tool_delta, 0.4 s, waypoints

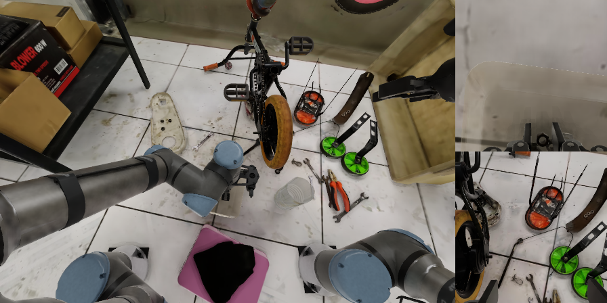R 390 321 309, -2 87 48, 100 2 2, 88. L 15 726 208, 0 100 0, -9 0 -100, 24. Camera 743, 2 89 45, 100 -3 0

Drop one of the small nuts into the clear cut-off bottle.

L499500499500500500476
